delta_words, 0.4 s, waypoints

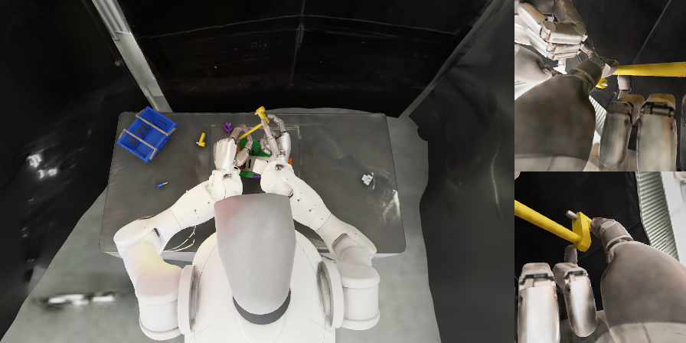R 25 918 494, -58 -47 66, -33 -61 -72, 34, tips -50 -72 199, -47 -116 199, -25 -77 96, -5 -80 91, 13 -87 82. L -33 971 473, 64 20 75, -62 -45 65, 7, tips -40 87 191, -40 102 191, -25 77 98, -4 79 93, 14 85 83. Camera 1210, 0 95 32, 100 0 0

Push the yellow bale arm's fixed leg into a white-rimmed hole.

R left 4 up 3 away 4 tipright 1 close 1 L left 1 near 1 close 7t500500500
